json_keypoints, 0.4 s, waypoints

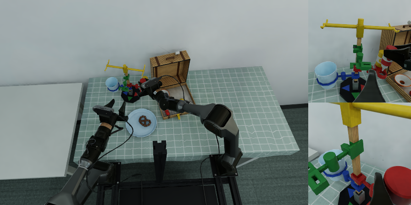R 423 90 202, 83 51 -22, 51 -86 -7, 34. L 264 205 264, 93 -33 -13, -33 -94 3, 49. Camera -155 49 981, 50 -1 -87, -7 -100 -2
{"right": {"points": [322.9, 28.4, 227.7, 408.8, 113.0, 203.4, 436.2, 67.2, 199.8]}, "left": {"points": [151.8, 245.0, 279.5, 252.3, 172.2, 264.7, 275.3, 237.6, 262.7]}}

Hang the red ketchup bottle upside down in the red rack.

{"right": {"points": [323.0, 27.9, 220.7, 417.4, 97.6, 193.8, 427.5, 80.4, 192.3]}, "left": {"points": [146.4, 248.4, 275.0, 247.2, 177.2, 254.8, 270.2, 243.4, 258.1]}}
